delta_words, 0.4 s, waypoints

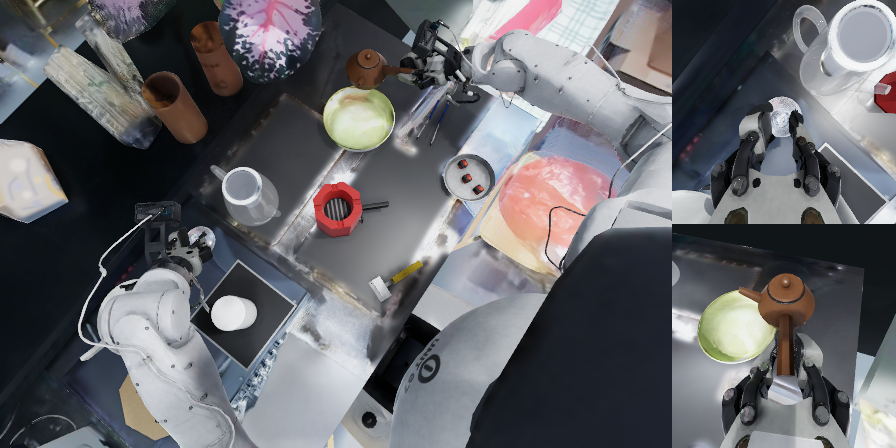R 158 781 569, -82 50 27, 31 1 95, 22. L -288 750 155, -6 77 64, 100 0 9, 21. Camera 885, 0 97 24, 100 0 0

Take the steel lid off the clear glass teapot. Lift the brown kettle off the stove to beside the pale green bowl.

R right 4 down 32 away 42 cw 1 close 22 L right 0 tipaway 0 close 21
